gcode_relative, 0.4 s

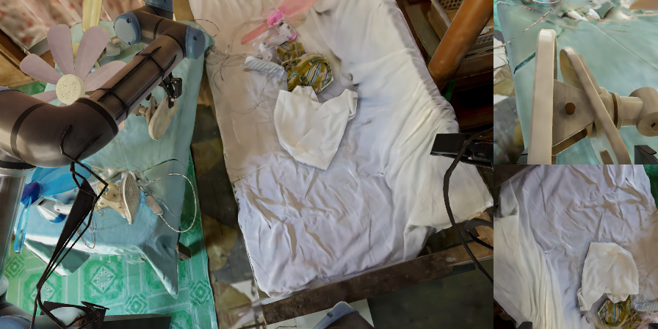R 392 -395 499, 40 13 -91, 14 97 20, 88. L 704 300 85, -49 15 -86, 26 97 2, 77. Camera 133 -114 1030, 37 10 -92, 12 -99 -6

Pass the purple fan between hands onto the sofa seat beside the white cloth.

T1 G91 G1 X24.6 Y65.6 Z-38.7 A16.5 B9.4 C-11.1 S87.6
T2 G91 G1 X-35.8 Y-33.7 Z64.0 A3.9 B7.1 C6.4 S36.8
